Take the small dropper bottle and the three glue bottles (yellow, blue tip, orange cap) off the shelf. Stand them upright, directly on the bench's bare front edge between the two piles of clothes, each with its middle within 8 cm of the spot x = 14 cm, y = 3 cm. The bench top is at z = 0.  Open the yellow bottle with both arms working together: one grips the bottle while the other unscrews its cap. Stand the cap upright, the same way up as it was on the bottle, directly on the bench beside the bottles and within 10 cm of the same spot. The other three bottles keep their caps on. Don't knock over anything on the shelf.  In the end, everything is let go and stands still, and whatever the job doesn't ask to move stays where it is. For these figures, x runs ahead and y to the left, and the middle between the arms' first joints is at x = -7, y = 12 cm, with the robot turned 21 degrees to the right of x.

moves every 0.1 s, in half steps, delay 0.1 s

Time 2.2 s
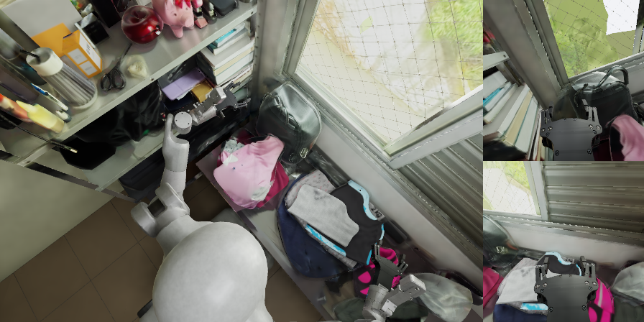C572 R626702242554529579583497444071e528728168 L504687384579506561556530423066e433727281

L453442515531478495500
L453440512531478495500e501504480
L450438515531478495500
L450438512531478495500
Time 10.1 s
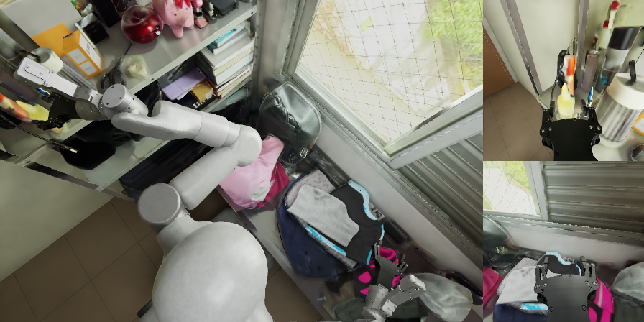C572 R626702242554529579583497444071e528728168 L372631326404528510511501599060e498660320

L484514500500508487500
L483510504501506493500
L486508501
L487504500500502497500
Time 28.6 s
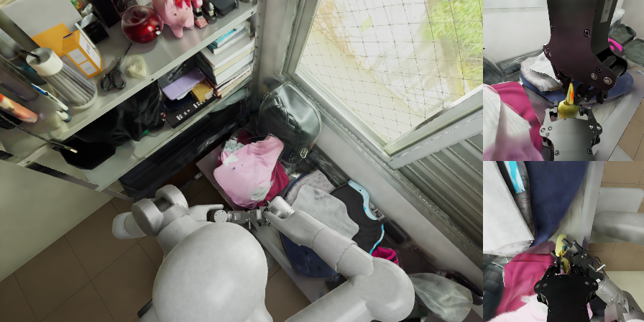C572 R538763271500600500430500429019e579647225 L541778274594533506507500400045e409718262

R504500440500480500490 L497504497
R505514430500478500490 L497504497
R504526432499476502490 L497504497
R500524445499482502490 L497504497
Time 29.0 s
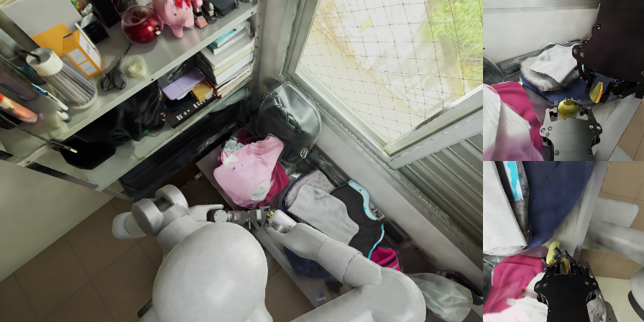C572 R538766259500600501442501418019e581645221 L541778274594533506507500400045e409718262

R502534454499482502490 L498504499
R502548454500478500490 L497504497
R500546455497482500490e516544485 L497504497
R495552464497480500490e515556486 L497504497
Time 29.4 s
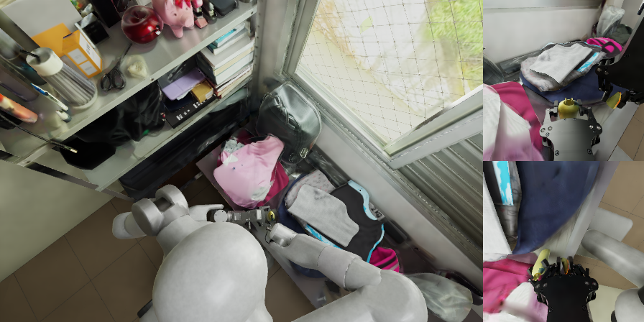C572 R540773251501600501455502411019e583648220 L541778274594533506507500400045e409718262

R493564468497480503490 L497504497
R495560469497482503490 L497504497
R497552479499484502490e503548497 L497504497
R498546487500486500490e504548493 L497504497
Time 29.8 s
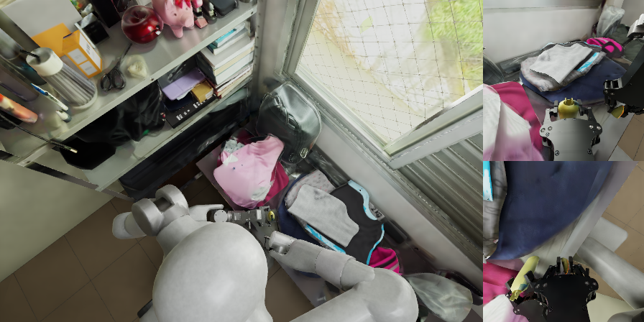C572 R540784246501600501468501405019e583656220 L541778274594533506507500400045e409718262

R495542485497492500490 L497504497
R496530489497492500490 L497504497
R497524495499494502490 L497504497
R498522499499496502490e500520497 L497504497
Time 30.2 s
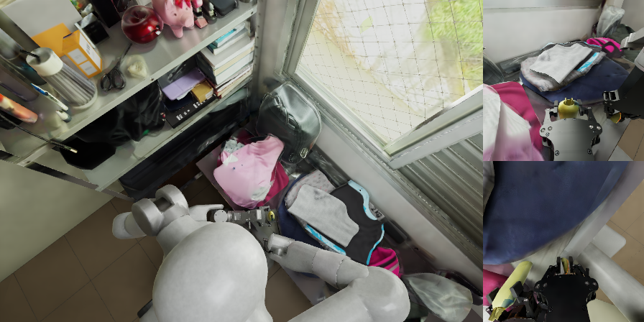C572 R539790245500600501473501404019e583662220 L541778274594533506507500400045e409718262

R497520497e500522497 L497504497
R497516497500498500490 L497504497
R498512499 L497504497
R498514499 L497504497
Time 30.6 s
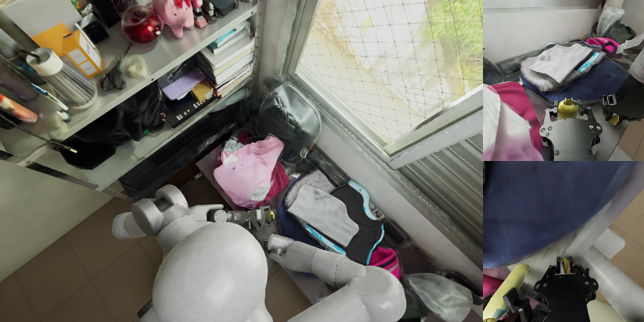C572 R539793244500600500475500403019e583665220 L541778274594533506507500400045e409718262

R499516502 L497504497
R497514500 L497504497
R498508499 L497504497
R498504499 L497504497
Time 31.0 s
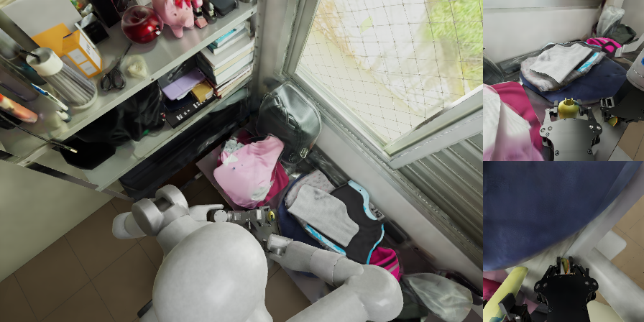C572 R539795244500600500475500403019e583666221 L541778274594533506507500400045e409718262

L497504497
L497504497
L497504497
L497504497
L497504497
L497504497
R500500500500500500518 L497504497500500503515
R500500500500500500518 L497504497500500503515
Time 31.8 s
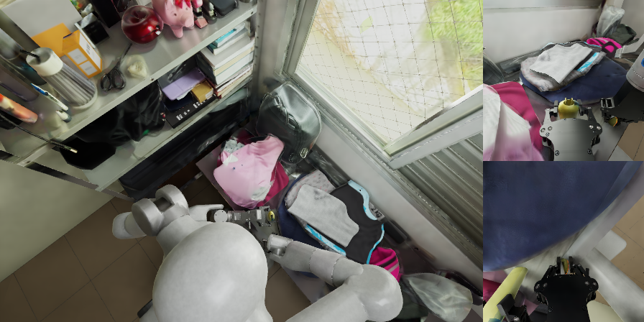C572 R539795244500600500475500403020e582666221 L541778274594533506507500400045e409718262

R500500500500500500516 L497504497499500502513
R500500500500500500505 L502494501
L502496501
L502496501
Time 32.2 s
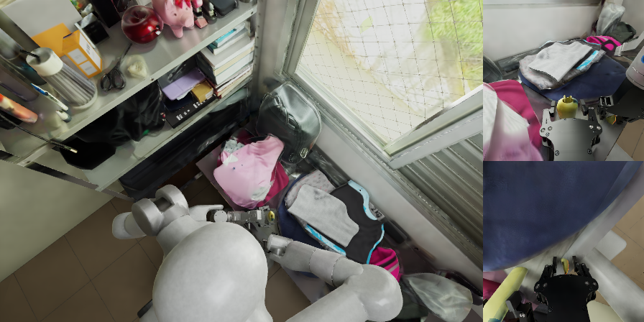C572 R539796244500600500475500403036e583666221 L540779273594535506506500400058e408718262

L502496501
R500496500 L492484501
R500492500 L482470500
R500472500500506500500 L477458502
R502452501500514500500 L480448501
R507430504502526501500 L490434505498500499500
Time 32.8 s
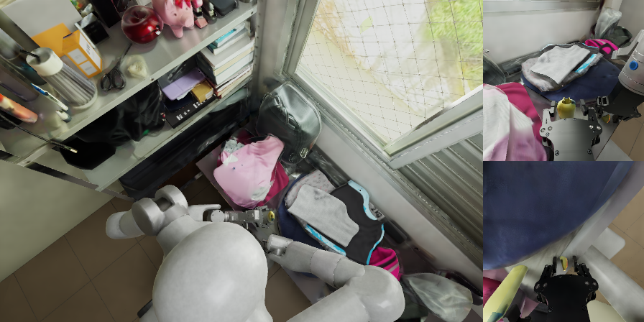C572 R539792244500600500473500404036e584664219 L537772272594534506506499400058e404715262

R514416502502534501500 L498424506495498496500
R534410498501538498500 L500414518495496493500
R546410495501538498500e531458406 L498412530494494492500
R563414491503540500500e528454394 L493414554492492491500
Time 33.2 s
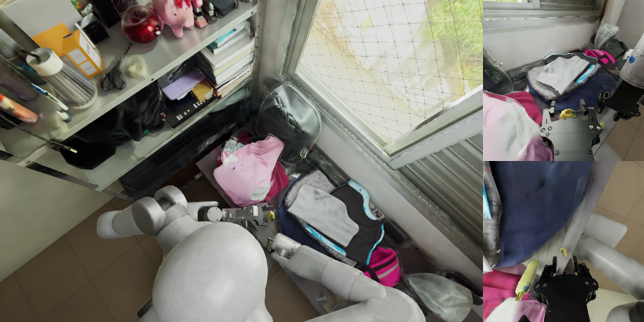C572 R543777242500600499451499413036e589657207 L537756275595532507508496400058e399711263

R571418485503540500500 L486418568492492491500
R567436489501534498500 L482434569495492493479
R555452495503528500500 L483448562495494496479e486484498
R546460492503526500500 L484456558495494496485e490488496
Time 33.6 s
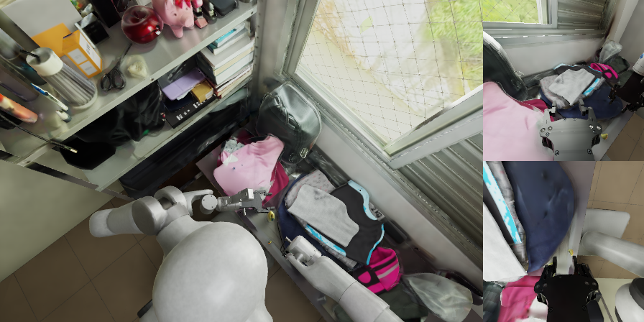C572 R556762239500600500429499429036e592649189 L534741288596527510513489402041e395707265

R528474495501516498500 L490472539498494496500
R520482499500516500500 L489476538498494499500
R518482497500522500500 L484468549497494497500
R527480497501526498500 L480458562497494495500
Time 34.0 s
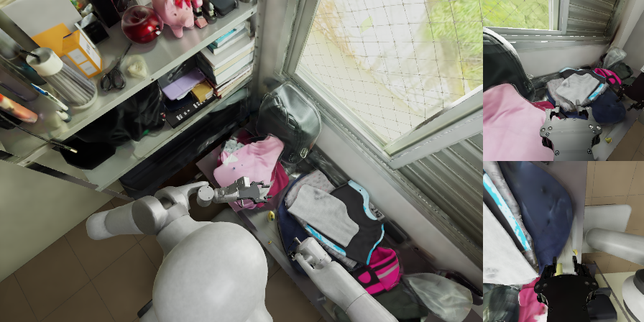C572 R560758238500600499421499438036e592647182 L531735296596525513517486403038e394705264

R515488497501514498500 L487476539
R506496500e497484500 L486478538498496499500
Re498482509 L482470548496494499500
R503496503 L476462561497492497500
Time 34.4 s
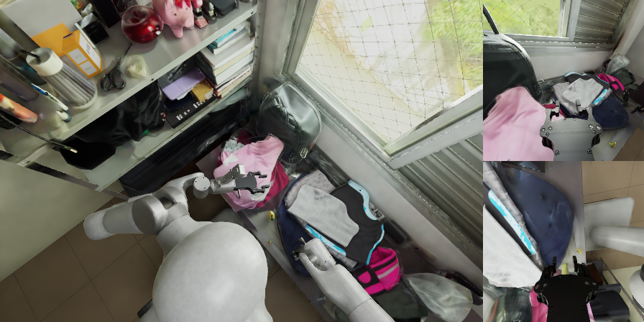C572 R563757238500600500416500446036e592646179 L528729306596523516520482404038e392703266

L476462561498492496500
L475464560498492499500
L475462560498492499500
L473460559497492497500
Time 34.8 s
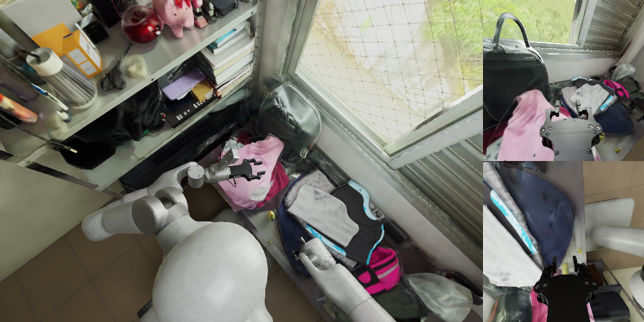C572 R563756238500600500416500445036e592645180 L523722318595522521526479406038e391702266

L472462557497492497500
L470460556498492499500
Re499488504 L470460556498490499500
Re498488506 L481472537500494497500
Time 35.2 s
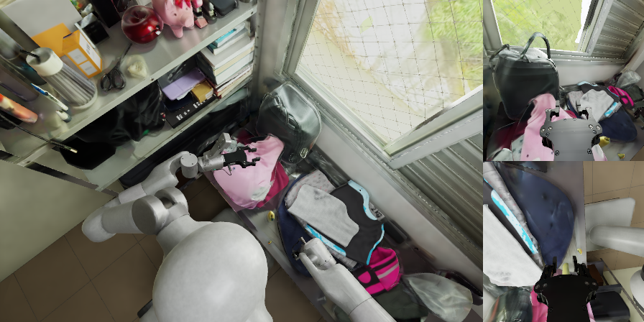C572 R563756238500600500416500446036e592645180 L517713331594521527532476408038e390701267

L478472534500494497500
L472464545498492499500
L464458554498490499500
L477470536498494499500
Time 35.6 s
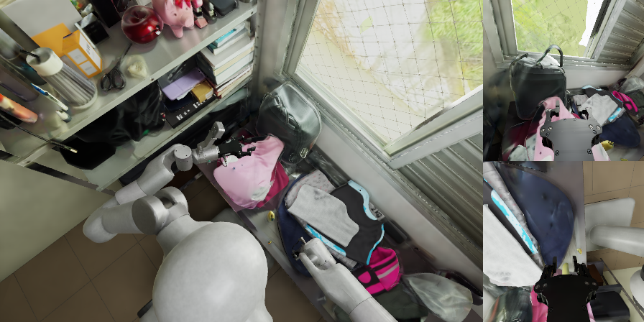C572 R563756238501600500416500445036e592644181 L512707339593520531536474410038e390701267

L476468534500492500500
L467460541498490499500
L462450549498488499500
L475466532500492500500
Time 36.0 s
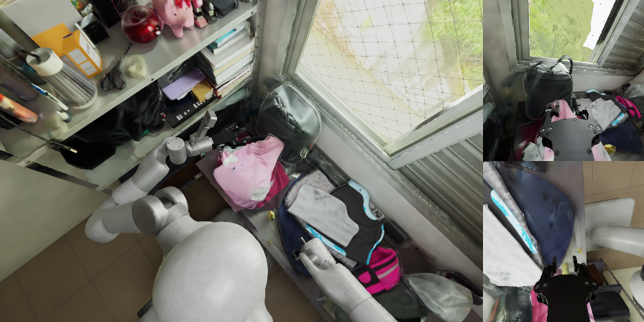C572 R563756238501600500416500445036e592644181 L507701345591520535540472413038e390701267

L474464530501492498500e508510499
L466458534500490500500e510512501
L458448543501488498500
L472464529501492498500
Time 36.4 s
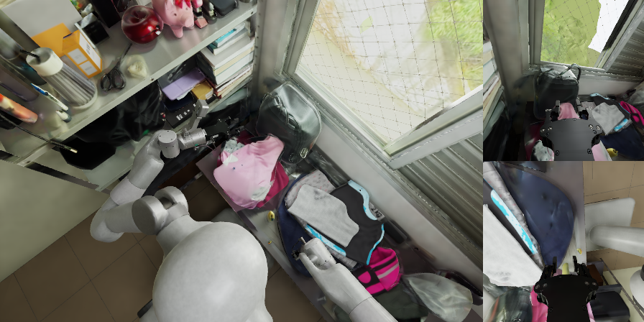C572 R563756238500600500416500445036e592644181 L500694352589521541545471416038e391703268

L469464526500490500500
L461456530499488502500
L454446534503486500500
L470462522503490500500
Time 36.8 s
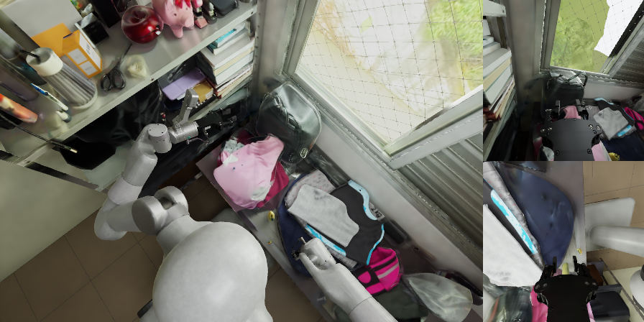C572 R563756238500600500416500445036e592644181 L492685358585521548552470420038e392703269

L467462519502490501500
L459454520502488501500
L449444525504486501500
L468462515503490500500
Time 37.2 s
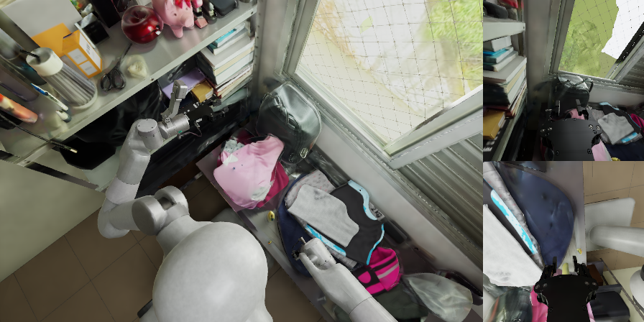C572 R563756238500600500416500445036e592644181 L484677362581522555559471425038e392704271

L467462514503490500500
L456456515503486503500e482476500
L445446518506484502500e474466499
L465468510503490503500
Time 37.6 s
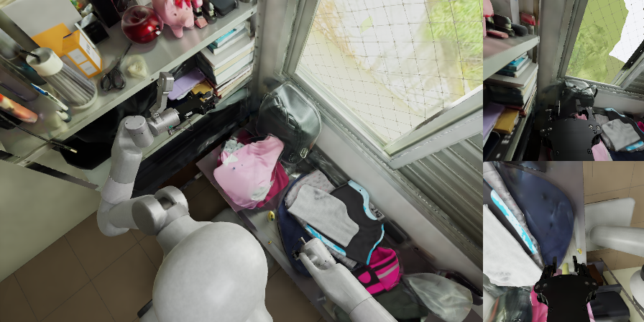C572 R563756238500600500416500445036e592644181 L476668365576521562565473429038e391702271

L462468507503488503500
L449460506503484503500e481472489
L441450507505482504500e475462483
L461472506503488505500
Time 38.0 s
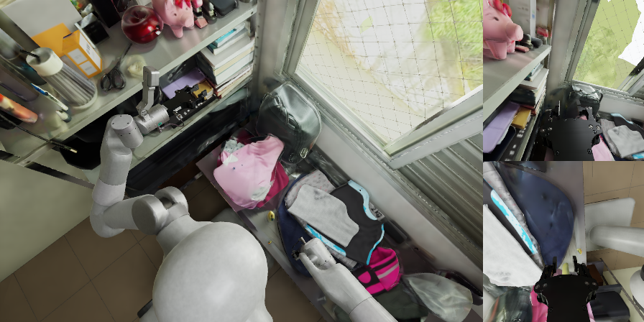C572 R563756238500600500416500445036e592644181 L468662366570520569571474435038e388698270

L461470503505488504500
L448464500505484504500e483470477
L438454499506480505500e478460468
L456474502503484505500
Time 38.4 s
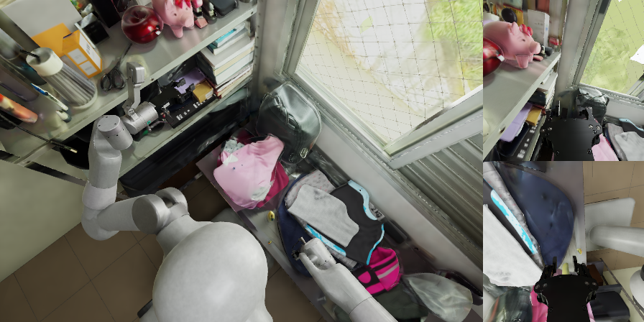C572 R563756238500600500416500445036e592644181 L459654366562520576578477442038e385693267

L457474497505484504500
L446468493503482503500
L435458489505478504500e487464457
L457474495505486504500e487460457
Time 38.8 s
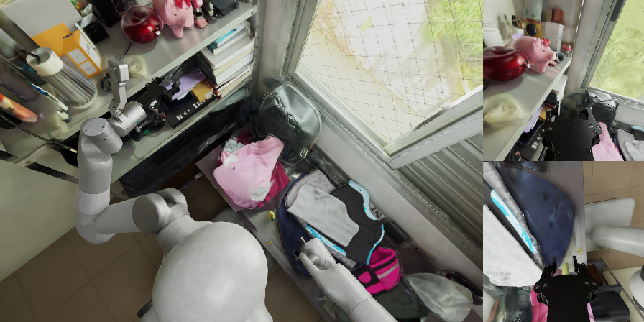C572 R563756238500600500416500445036e592644181 L449648366552519583585480451038e383690263

L454480492503484505500
L442476487500478506500
L432468484503474505500
L433472482503476508500
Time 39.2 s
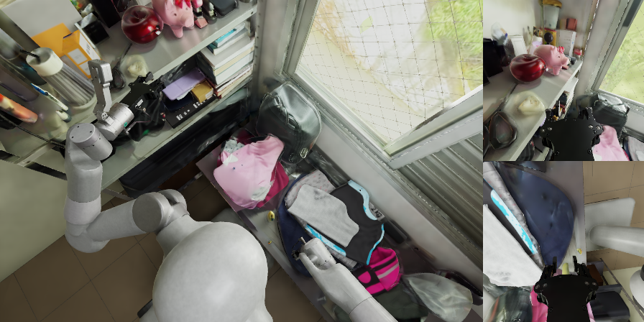C572 R563756238500600500416500445036e592644181 L438643364540520589591484463038e382684256

L432476481502476507500e503474447
L430480479500474506500e504464437
L429484478499474507500
L430486477499474507500
